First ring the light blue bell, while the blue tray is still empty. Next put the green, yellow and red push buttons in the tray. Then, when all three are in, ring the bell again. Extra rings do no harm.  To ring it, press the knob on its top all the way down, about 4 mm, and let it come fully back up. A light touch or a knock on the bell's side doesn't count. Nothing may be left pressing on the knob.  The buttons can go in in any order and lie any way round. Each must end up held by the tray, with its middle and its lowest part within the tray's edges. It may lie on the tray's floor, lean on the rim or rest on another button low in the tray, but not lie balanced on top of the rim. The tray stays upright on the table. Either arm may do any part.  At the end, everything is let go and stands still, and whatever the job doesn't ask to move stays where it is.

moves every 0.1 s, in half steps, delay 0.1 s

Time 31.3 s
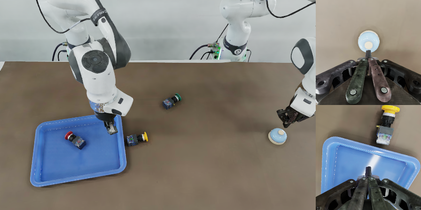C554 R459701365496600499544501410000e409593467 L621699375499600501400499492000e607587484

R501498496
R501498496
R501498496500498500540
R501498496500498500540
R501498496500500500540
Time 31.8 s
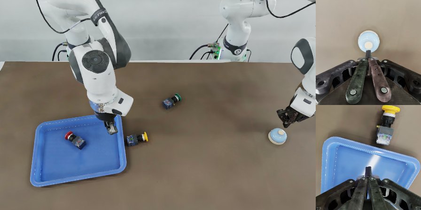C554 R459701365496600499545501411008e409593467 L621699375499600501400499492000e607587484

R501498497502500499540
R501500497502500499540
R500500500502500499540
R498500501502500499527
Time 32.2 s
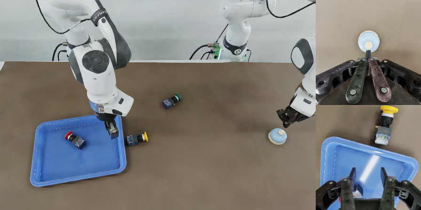C554 R459701365497600499545500411059e409593466 L621699375499600501400499492000e607587484

R497500503502500499515
R499498504
R499498504
R501498504
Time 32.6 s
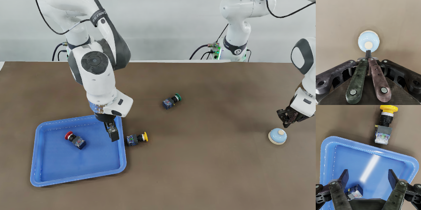C554 R459701364497600499545501410080e409593466 L621699375499600501400499492000e607587484

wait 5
R528504501499504498500
R556508503501510497500
R583520502501516496500
R599532501501520496500
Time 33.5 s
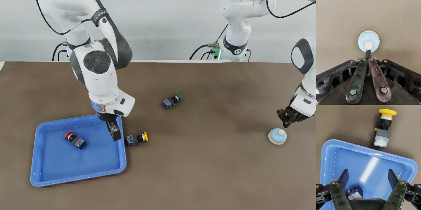C554 R462701365497600499544501410080e410594465 L621699375499600501400499492000e607587484

R599538499501520496500
R580550495501520496500
R560554489501518497500
R542550486499516498500
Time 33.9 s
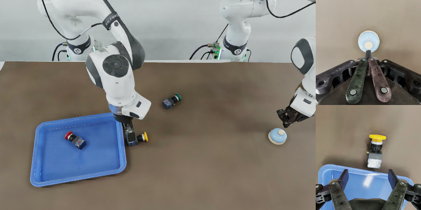C554 R475706367499600501536501407080e414597462 L621699375499600501400499492000e607587484

R526548483497512499500
R518544484496508499500
R512536486494506500500
R509532489494506502500
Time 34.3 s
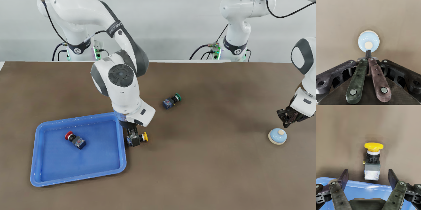C554 R478712367501600503533503406080e415601458 L621699375499600501400499492000e607587484

R507528489492504502500
R505524490492504502500
R503522491492504502500
R501522491493504504500
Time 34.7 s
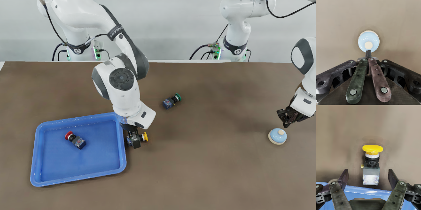C554 R479715366502600503532503405080e416602456 L621699375499600501400499492000e607587484

R501522491493504504500
R501522491493504504500
R501520491492504502500
R501516491492504502500
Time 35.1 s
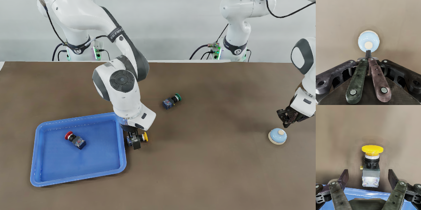C554 R479717366501600503532503405080e416603456 L621699375499600501400499492000e607587484

R502514493492504502460
R500512494495504504460
R501512496495504504460
R501512496495504504460
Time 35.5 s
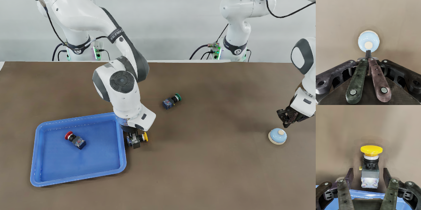C554 R479717366501600503532502405047e416603455 L621699375499600501400499492000e607587484

R503510495494502502460
R501508497496500501461
R500506500498500501467
R500506500498502501467
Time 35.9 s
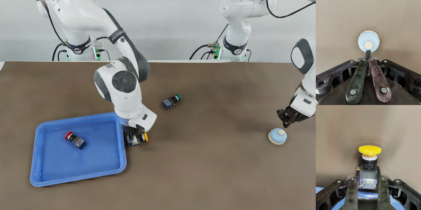C554 R479718365500600501531501405033e417603455 L621699375499600501400499492000e607587484

R500506500498502501467
R500506500
R500504500
R500504500
R500504500
R500504500
R500504500
R500504500
R500504500
R500504500
R500504500
R500504500
R500504500
R500476500
R500448500
R482410502498494501490
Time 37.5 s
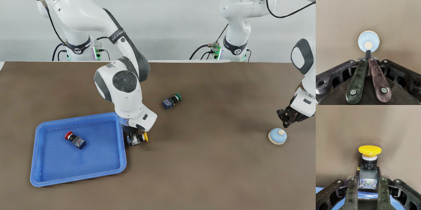C554 R479718365500600501531501405033e417603456 L621700375499600501400499492000e607587484

R460374507500488500490
R430382517502484499490
R407404524504482499490
R397434534505482496490
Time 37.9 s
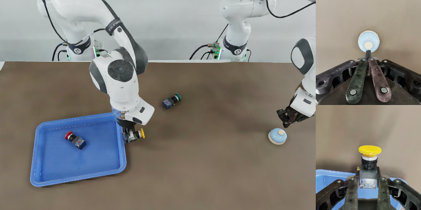C554 R475706362498600498534498406033e415599460 L621700375499600501400499492000e607587484

R396464543507482496490
R399480546509482495490
R404486546506482494490
R435486540506486492490
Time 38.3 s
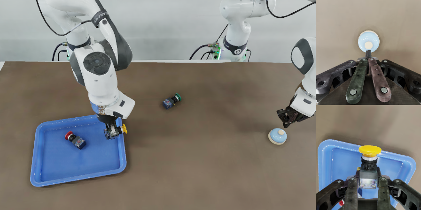C554 R459701363497600499542500409033e409594465 L621700375499600501400499492000e607587484

R438496537504486492490
R436506536504486492490
R433514534503484491490
R443528531503486491490
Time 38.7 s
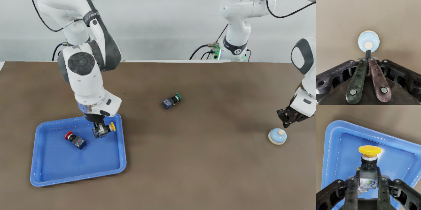C554 R448704366497600499547501412033e406592468 L621700375499600501400499492000e607587484

R456532527501486491490
R475530525502488493490
R490526522502492493490
R497520518502494493490
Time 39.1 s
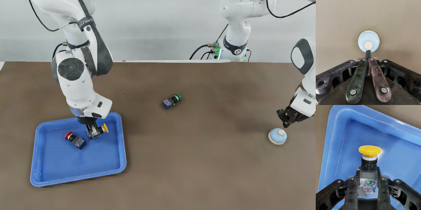C554 R441711368497600500552501415033e405591469 L621700375499600501400499492000e607587484

R499518511502494493490
R498516507502494493490
R499516504503496495490
R499514503503496495490
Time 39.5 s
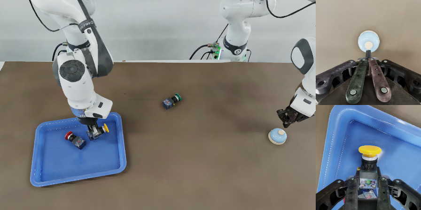C554 R441714369498600500553501415033e404592468 L621700375499600501400499492000e607587484

R499512503503496495490
R498512501
R498508501
R496506501
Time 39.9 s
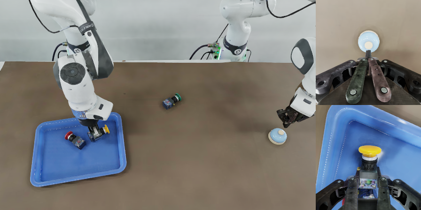C554 R442716369498600500553501415033e404592467 L621700375499600501400499492000e607587484

R496504501
R496502501
R496500501501496496525
R496500501501496496525
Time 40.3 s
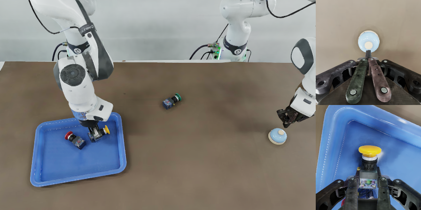C554 R442717369499600500553501415033e404593466 L621699375499600501400499492000e607587484

R496498501501496497525
R496498501501498497517
R497498503
hold
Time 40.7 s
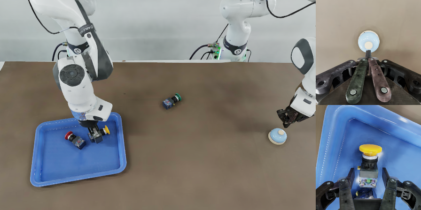C554 R441717369499600500554501416058e404593466 L621699375499600501400499492000e607587484

R501498504
R506498504
R506498504
R506498504
